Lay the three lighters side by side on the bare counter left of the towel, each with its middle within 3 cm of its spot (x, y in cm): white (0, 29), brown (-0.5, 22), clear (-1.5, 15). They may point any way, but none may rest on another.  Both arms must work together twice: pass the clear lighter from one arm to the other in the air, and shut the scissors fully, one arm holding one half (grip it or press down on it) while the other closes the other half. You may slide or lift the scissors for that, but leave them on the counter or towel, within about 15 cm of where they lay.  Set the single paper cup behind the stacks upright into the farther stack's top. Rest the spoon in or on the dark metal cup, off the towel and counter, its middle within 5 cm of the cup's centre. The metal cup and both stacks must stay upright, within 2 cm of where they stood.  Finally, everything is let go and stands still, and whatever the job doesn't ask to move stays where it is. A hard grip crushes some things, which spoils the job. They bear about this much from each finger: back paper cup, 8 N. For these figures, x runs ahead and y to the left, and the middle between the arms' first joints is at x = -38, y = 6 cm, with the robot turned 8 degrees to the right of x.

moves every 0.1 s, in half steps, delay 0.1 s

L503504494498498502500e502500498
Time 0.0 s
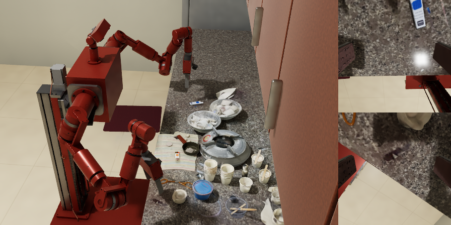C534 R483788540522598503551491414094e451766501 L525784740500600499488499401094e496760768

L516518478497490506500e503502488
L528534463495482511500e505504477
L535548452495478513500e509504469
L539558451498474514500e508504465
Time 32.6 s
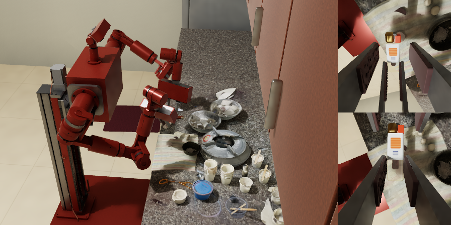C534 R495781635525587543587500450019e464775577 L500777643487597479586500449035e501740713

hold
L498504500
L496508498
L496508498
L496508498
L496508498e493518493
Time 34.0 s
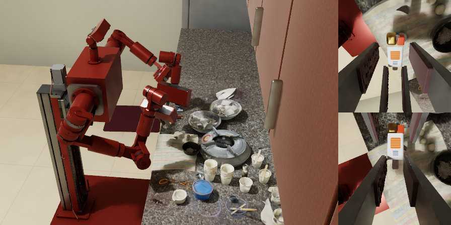C534 R495781635525587543587500450019e464775577 L499781642487597479586500450035e499745712

L500506500
L500506500
L498504500
L498504500
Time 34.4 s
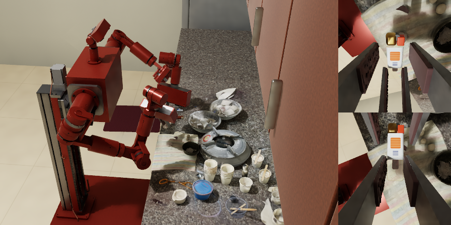C534 R495781635525587543587500450019e464775577 L499782642487597479586500450035e499745712

L500504498
hold
hold
Le496508496
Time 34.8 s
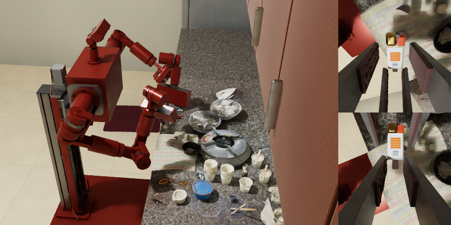C534 R495781635525587543587500450019e464775577 L499782642487597479586500450035e499746711

Le496508496
hold
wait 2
L500502500500500500495
L500502500500500500495
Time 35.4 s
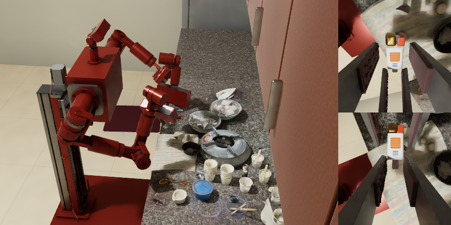C534 R495781635525587543587500450019e464775577 L499782642488597479586500450032e499746711

L500500500500500500490
L500500500500500500490
L500500500500500500490
L500500500500500500490
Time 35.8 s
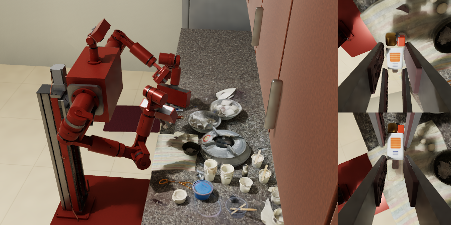C534 R495781635525587543587500450019e464775577 L499782642488597479586500450019e499746711

L500500500500500500490
L500500500500500500495
L500500500500500500495
L500500500500500500495
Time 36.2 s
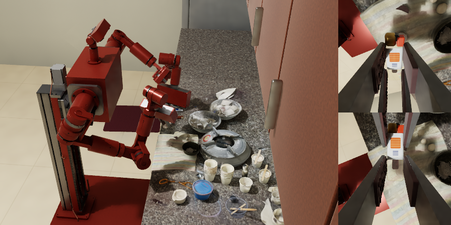C534 R495781635525587543587500450019e464775577 L499782642488597479586500450019e499746711

L500500500500500500505
hold
hold
R500500500500500500514
R500500500500500500512
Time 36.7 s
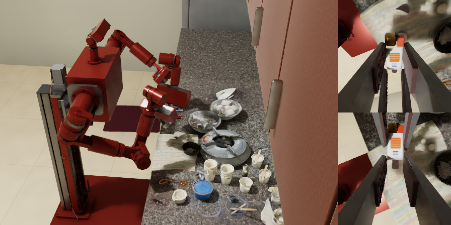C534 R495781635525587543587500450027e464775577 L499782642488597479586500450019e499746711

hold
hold
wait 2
R492472487
R485444472
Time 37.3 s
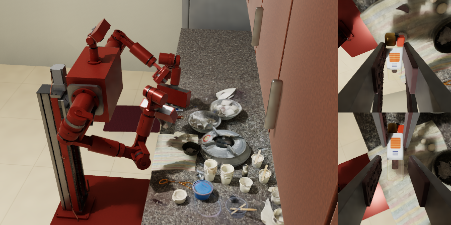C534 R495780633525587542586500450031e467773576 L499782642488597479586500450019e499746711

R501444458494484499500
R520452447488468497500e555438450
R516474466494482499500e535462458
R505492489
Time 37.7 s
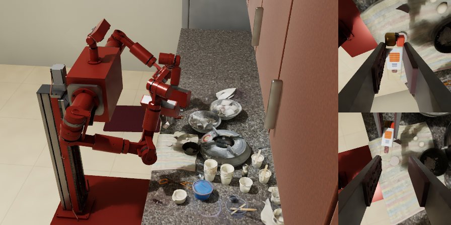C534 R497769625520589541592497462031e473764573 L499782642488597479586500450019e499746711

hold
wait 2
L502502502e500502502
L503504506500506498500e500504504
L507510511500514498500e501506506
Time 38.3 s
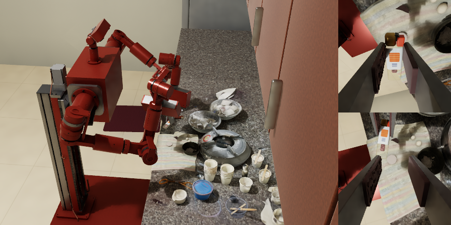C534 R496769625520589541592497462031e474763571 L499783642488597479585500448019e499747711

L510516517502518498500e501508510
L513520523502522498500e501510512
L515522526502528498500e502512514
L516526532502530498500e502514514
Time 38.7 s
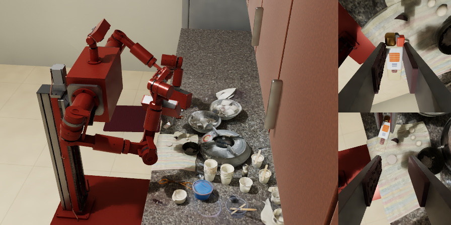C534 R496769625520589541592497462031e474763571 L502787647486597482574498433019e499749714

L516530534502532498500e500516516
L516530536502536498500e500516516
L515532541502538500500e500516518
L515532541502538500500e500516518
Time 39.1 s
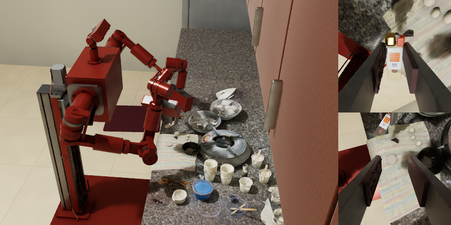C534 R496769625520589541592497462031e474763571 L505792654484598487556498417019e499752717

L513532543502538500500e500516518
L511532543502538502500e500516518
L511530541502536504500e498514516
L508528539500534504500e498514516
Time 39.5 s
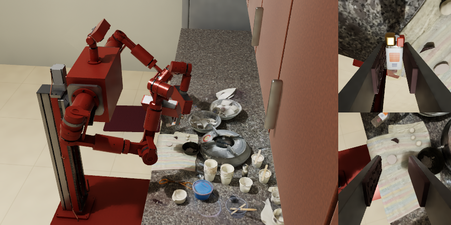C534 R496769625520589541592497462031e474763571 L507799663480598494528500404019e499756721

L506526538500532504500e498516518
L506522534500528502500e498512516
L503520528498524502500e498512514
L503516524500520504500e499510510
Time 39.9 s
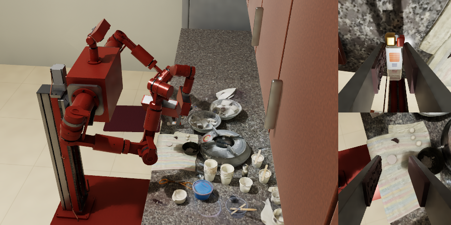C534 R496769625520589541592497462031e474763571 L509805671477597499505500400019e499758724

L502510518500514502500e499504506
L501506510500506502500e499504506
L500504504e500500502
hold
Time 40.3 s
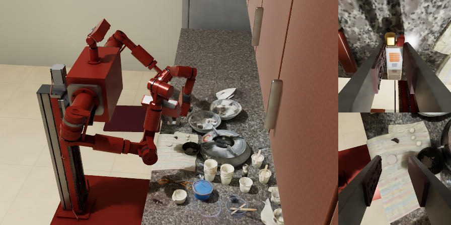C534 R496769625520589541592497462031e474763571 L509807674475597501496500400019e498760726

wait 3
L500502500
L500504500
L500504500
L500504500
L500506500
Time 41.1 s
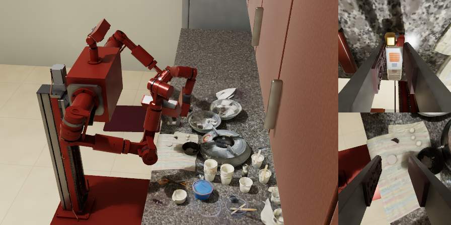C534 R496769625520589541592497462031e474763571 L509807674475597501496500400019e498760726

L500506500
L500506500e505496509
L500504500498500498500e505496509
L500504500
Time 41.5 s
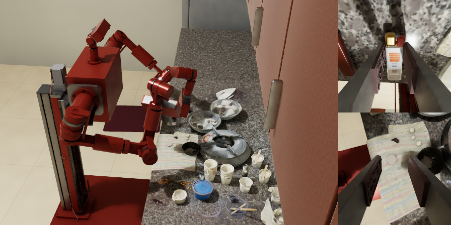C534 R496769625520589541592497462031e474763571 L509809674475597501496500400019e498760727

L500506500
L500506500
hold
hold
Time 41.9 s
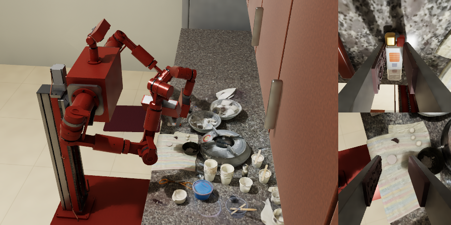C534 R496769625520589541592497462031e474763571 L509809674475597500496499400019e498760728

hold
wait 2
L500500500500502500514
L500500500500502500511
hold
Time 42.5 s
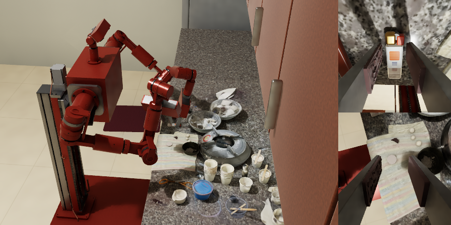C534 R496769625520589541592497462031e474763571 L509809674476597500496499400029e498760728

hold
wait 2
L500482500
L500464500
L495456470484500500500
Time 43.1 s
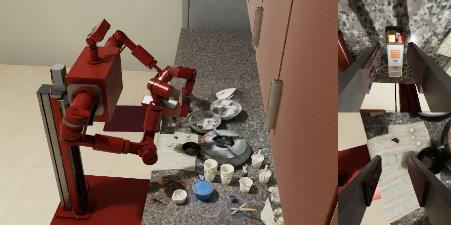C534 R496769625520589541592497462031e474763571 L509807674475597501495500400030e499760727

L487454443468502500500
L492476465480502500500
L499496492
Le505494507
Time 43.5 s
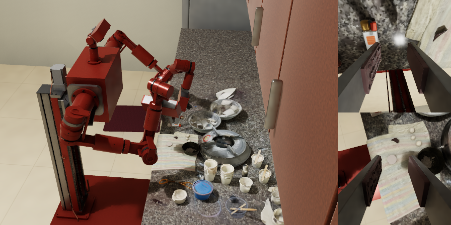C534 R496769625520589541592497462031e474763571 L507800667476596487494485401030e499759728

hold
hold
hold
hold
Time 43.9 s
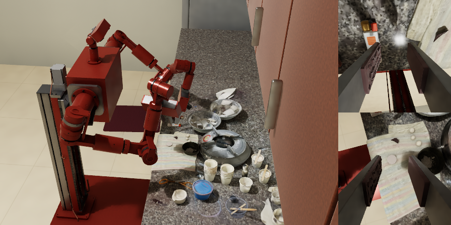C534 R496769625520589541592497462031e474763571 L508800667476596487494485401030e499758728

R502500500e500498500
R506500497498498498500e500498500
R509502495498496496500e500500498
R513504492498494496500e500502496
R517506490496492496500e500502496
R519508488495492494500e500502496
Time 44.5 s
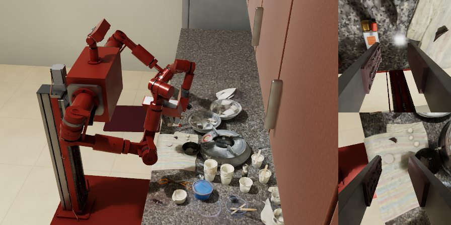C534 R498770624521589540594494466031e474764571 L508800667475596487494485401030e499758728

R522510483493490495500e499504494
R526512481493488495500e499504494
R528512479493488493500e499504494
R529516475491486493500e499504492
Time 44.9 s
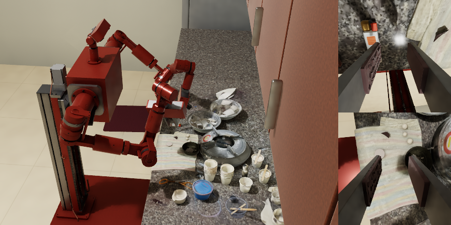C534 R503772620521590538596488475031e474764570 L508800667475596487494485401030e499758728

R531518470489484493500e499504492
R531518468489482493500e499504492
R530520466487482493500e499504492
R530524462487482495500e499506490
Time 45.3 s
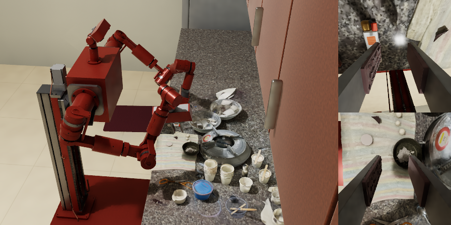C534 R510776614522592533598481490031e474766568 L508800667475596487494485401030e499758728

R530526460487480495500e497506490
R529528458485478496500e497506490
R527528455485478496500e497506490
R523530453486476498500e497508488
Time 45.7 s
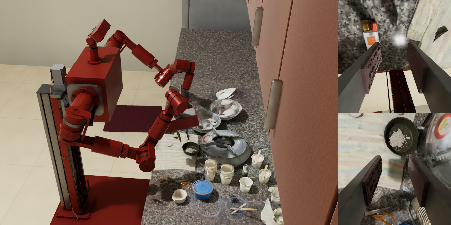C534 R516782605520594527597477509031e473767566 L508800667475596487494485401030e499758728

R521532453486476498500e497506488
R521532451486476500500e497506490
R516532450484476502500e497504490
R512532450484476502500e497506488
